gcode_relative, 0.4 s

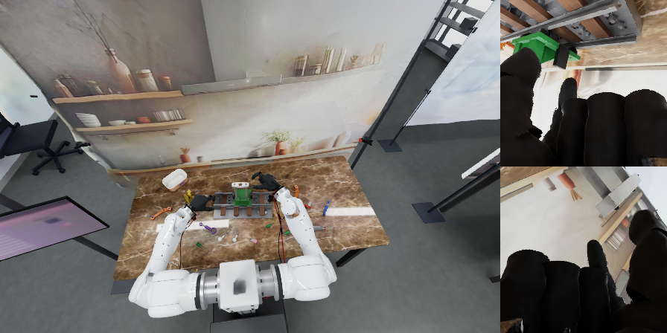R 512 -96 314, 9 100 -1, -100 9 -1, 38, tips 0 -116 211, 11 -169 195, -24 -127 100, -12 -128 91, 9 -120 81. L 490 156 152, 0 -74 -68, 97 -16 18, 35, tips -29 122 204, -16 160 197, -28 125 101, -16 123 93, 2 118 87. Camera -116 -40 1262, 62 -4 -79, -9 -100 -2

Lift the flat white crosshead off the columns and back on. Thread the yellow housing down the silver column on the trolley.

T1 G91 G1 X-0.1 Y0.0 Z-0.2 A-0.1 B0.0 C-0.1 S38.7
T2 G91 G1 X28.9 Y32.4 Z-10.8 A13.0 B-1.4 C-8.1 S35.0
